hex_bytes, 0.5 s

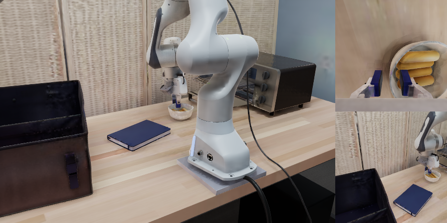R 41 505 1392, 7 98 -21, 33 -22 -92, 27. Camera 549, 0 36 93, 100 0 0

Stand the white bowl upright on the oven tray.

7FB800800800800800FFF
